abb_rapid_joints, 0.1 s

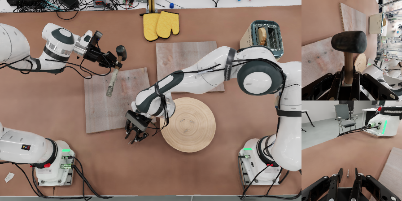R joints 33 50 42 -112 59 154 -133, 66 135 29, -62 53 -58, 65 76 0, 40. L joints -11 6 -10 -136 -70 123 42, 414 183 194, -17 -80 -57, -11 -56 82, 26. Camera -97 -4 1034, 36 3 -93, -1 -100 -3
T_ROB_R: MoveAbsJ [33.4,49.7,41.6,-112.0,58.9,154.0,-132.6], vmax, fine, tool0;
T_ROB_R: g_MoveTo 39.9;
T_ROB_L: MoveAbsJ [-10.6,5.9,-10.3,-135.6,-70.2,122.6,42.4], vmax, fine, tool0;
T_ROB_L: g_MoveTo 25.7;

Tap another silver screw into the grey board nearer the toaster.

T_ROB_R: MoveAbsJ [32.7,50.1,42.0,-112.7,59.6,154.8,-133.7], vmax, fine, tool0;
T_ROB_R: g_MoveTo 29.2;
T_ROB_L: g_MoveTo 0.2;
